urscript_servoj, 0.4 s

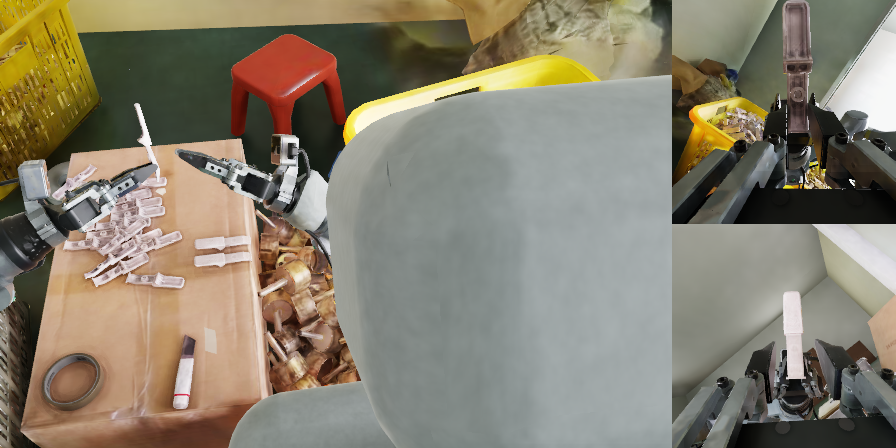R joints -166 -70 100 82 136 28 -57, 477 208 320, 10 83 54, 79 26 -55, 35. L joints 125 1 -71 -96 -112 3 65, 461 255 319, 41 -89 17, -80 -26 55, 16. Camera -83 93 845, 62 -9 -78, -15 -99 0
servoj([-2.8976, -1.2212, 1.7478, 1.4269, 2.3747, 0.4911, -0.9975]) # right
rq_move(167) # right
servoj([2.1748, 0.0093, -1.2374, -1.6679, -1.9606, 0.0567, 1.1400]) # left
rq_move(215) # left

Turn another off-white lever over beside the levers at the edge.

servoj([-2.8269, -1.3024, 1.7142, 1.4022, 2.4536, 0.5118, -0.9732]) # right
rq_move(164) # right
servoj([2.1752, 0.0093, -1.2374, -1.6689, -1.9606, 0.0554, 1.1392]) # left
rq_move(255) # left
